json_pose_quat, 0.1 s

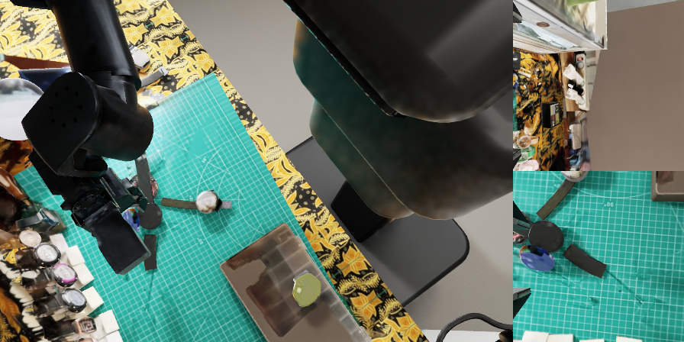R 311 -185 91, -3 4 -100, 100 2 -3, 57. L 262 234 294, 96 -13 -23, -14 -99 -1, 107. Camera 227 83 830, -18 -26 -95, -82 58 0
{"right": {"position": [0.311, -0.185, 0.091], "rotation": [0.023, -0.701, -0.713, -0.004], "gripper": 0.057}, "left": {"position": [0.262, 0.234, 0.294], "rotation": [0.038, 0.783, -0.059, 0.618], "gripper": 0.107}}

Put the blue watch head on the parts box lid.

{"right": {"position": [0.314, -0.192, 0.086], "rotation": [0.049, -0.642, -0.765, -0.001], "gripper": 0.061}}
